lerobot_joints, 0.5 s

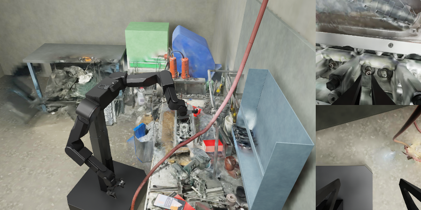R joints 23 8 -3 -79 -7 4 30, 313 -271 -328, 44 0 -90, 0 -100 0, 99. L joints 96 -16 -105 75 113 82 -62, 668 149 138, 14 23 -96, 40 -90 -16, 15. Torso joints 12. Base. Camera 985 -1185 1214, -30 77 -56, 93 37 0
{"right_j1.pos": 22.6, "right_j2.pos": 8.2, "right_j3.pos": -2.6, "right_j4.pos": -78.8, "right_j5.pos": -7.4, "right_j6.pos": 4.0, "right_j7.pos": 30.5, "right_grip.pos": 99, "left_j1.pos": 96.0, "left_j2.pos": -16.2, "left_j3.pos": -104.8, "left_j4.pos": 75.5, "left_j5.pos": 112.8, "left_j6.pos": 81.6, "left_j7.pos": -62.1, "left_grip.pos": 15, "t1.pos": 11.6, "forward.pos": 0.0, "left.pos": 0.0, "turn_left.pos": 0.0}

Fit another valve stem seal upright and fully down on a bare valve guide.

{"right_j1.pos": 22.6, "right_j2.pos": 8.2, "right_j3.pos": -2.6, "right_j4.pos": -78.8, "right_j5.pos": -7.4, "right_j6.pos": 4.0, "right_j7.pos": 30.5, "right_grip.pos": 99, "left_j1.pos": 96.0, "left_j2.pos": -16.0, "left_j3.pos": -103.5, "left_j4.pos": 76.3, "left_j5.pos": 112.8, "left_j6.pos": 82.6, "left_j7.pos": -60.7, "left_grip.pos": 9, "t1.pos": 11.6, "forward.pos": 0.0, "left.pos": 0.0, "turn_left.pos": 0.0}
